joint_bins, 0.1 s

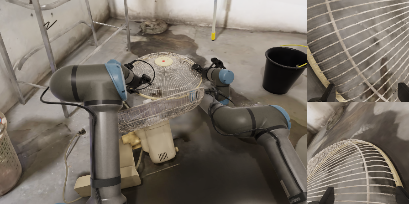R joints -76 -171 -33 -3 104 41, 1042 -127 57, 80 41 -43, 4 -75 -66, 88. L joints -80 -138 -82 -23 61 -20, 847 188 44, 50 -41 -76, 23 -78 58, 88. Camera -200 -2 863, 75 10 -66, 12 -99 -2

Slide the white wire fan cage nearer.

125 127 130 123 141 121 255 132 126 131 125 123 137 255
